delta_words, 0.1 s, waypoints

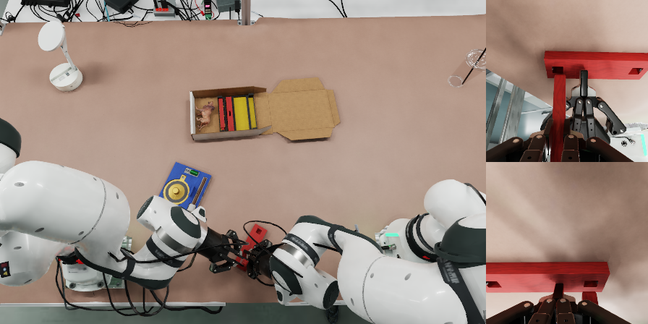R 1 1007 47, -55 78 30, -48 -1 -88, 0. L -18 930 19, 68 65 -34, 46 -1 89, 16. Camera 1037, -1 94 34, 100 1 0

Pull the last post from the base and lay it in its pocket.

R right 2 up 8 near 2 tipaway 0 open 15 L left 10 up 6 away 1 tipleft 1 close 16
